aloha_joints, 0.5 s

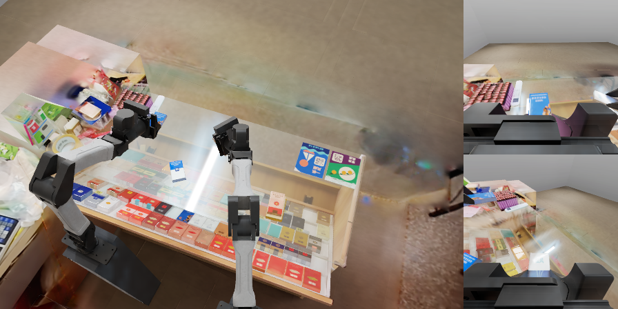R joints 25 146 123 -9 -28 -18, 566 40 57, 47 74 -48, 85 -53 2, 45. L joints 0 96 58 15 0 0, 484 306 132, 92 0 -40, 0 -100 1, 49. Camera -100 -317 1223, 47 22 -86, 42 -91 0
[0.007, 1.682, 1.005, 0.266, 0.005, -0.007, 0.66, 0.443, 2.553, 2.142, -0.163, -0.480, -0.318, 0.61]

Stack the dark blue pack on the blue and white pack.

[0.007, 1.682, 1.005, 0.266, 0.005, -0.007, 0.58, 0.633, 2.351, 1.926, 0.025, -0.215, -0.130, 0.53]
